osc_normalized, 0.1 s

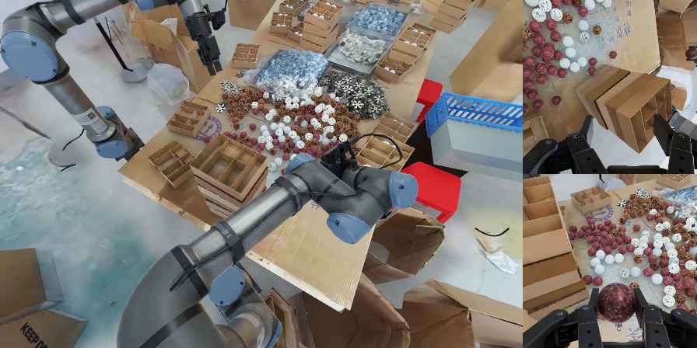R 415 -408 354, 5 76 -65, 100 -7 0, 38. L 403 52 467, -13 -64 -76, -3 -76 65, 66. Camera 34 -604 987, 34 38 -86, 75 -67 0

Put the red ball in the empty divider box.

[-0.006, 0.149, 0.085, 0.057, -0.008, 0.005, 1.00, 0.004, -0.108, 0.012, -0.068, -0.009, 0.011, -0.49]
